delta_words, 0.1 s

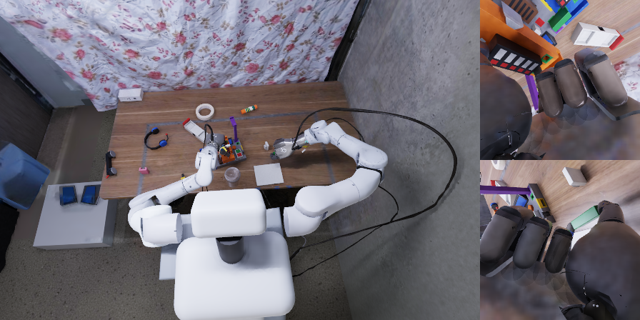R 183 1212 695, -22 82 54, 96 7 28, 45, tips -49 -128 238, -49 -185 243, -20 -140 138, -1 -142 133, 16 -149 128. L -99 1162 679, 0 100 0, -35 0 94, 63, tips -93 127 214, -95 207 218, -43 152 124, -25 150 119, -8 162 112. Camera 1305, -1 88 47, 100 1 0

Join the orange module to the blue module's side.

R right 0 close 45i500500500r500500500 L left 28 up 4 near 5 tipaway 0 close 44t500500500l500500500
